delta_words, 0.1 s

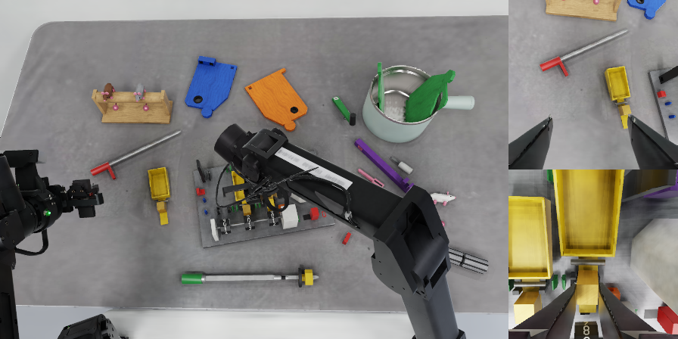R 6 800 309, 5 99 16, 98 -7 16, 16. L -327 652 259, 10 80 59, 99 -13 0, 56. Camera 866, -3 91 41, 100 3 0

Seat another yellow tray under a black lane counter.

R right 1 down 7 near 11 tipnear 2 tipleft 2 close 16 L right 0 tipaway 0 open 1
